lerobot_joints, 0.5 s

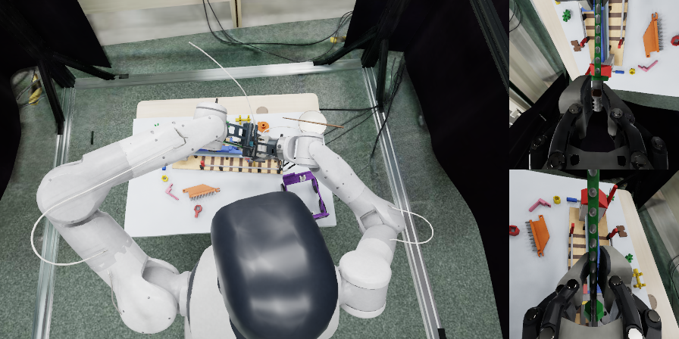R joints 131 54 -137 -102 -45 -36 36, 456 39 220, 28 88 -39, 94 -17 28, 9. L joints -41 -60 29 -104 -2 -33 -64, 437 108 327, 32 2 -95, -93 18 -31, 9. Camera 9 16 1235, 33 -2 -94, -5 -100 0
{"right_j1.pos": 130.7, "right_j2.pos": 54.4, "right_j3.pos": -137.2, "right_j4.pos": -102.3, "right_j5.pos": -45.1, "right_j6.pos": -35.5, "right_j7.pos": 36.2, "right_grip.pos": 7, "left_j1.pos": -41.3, "left_j2.pos": -60.5, "left_j3.pos": 29.0, "left_j4.pos": -103.8, "left_j5.pos": -2.4, "left_j6.pos": -33.4, "left_j7.pos": -63.7, "left_grip.pos": 7}

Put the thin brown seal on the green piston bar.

{"right_j1.pos": 130.9, "right_j2.pos": 54.7, "right_j3.pos": -137.1, "right_j4.pos": -102.7, "right_j5.pos": -44.8, "right_j6.pos": -35.7, "right_j7.pos": 36.0, "right_grip.pos": 0, "left_j1.pos": -42.3, "left_j2.pos": -65.0, "left_j3.pos": 29.7, "left_j4.pos": -102.2, "left_j5.pos": -5.1, "left_j6.pos": -31.6, "left_j7.pos": -68.2, "left_grip.pos": 0}
